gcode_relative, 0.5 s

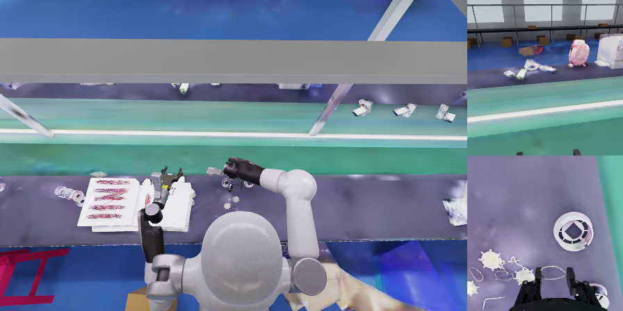R 428 8 55, -1 0 -100, 94 -34 -1, 35. L 467 321 228, 95 -13 -28, -13 -99 0, 69. Camera 54 23 1224, 45 -2 -89, 0 -100 2

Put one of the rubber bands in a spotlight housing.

T1 G91 G1 X27.4 Y15.9 Z-3.4 A-0.2 B-0.3 C3.9 S31.7
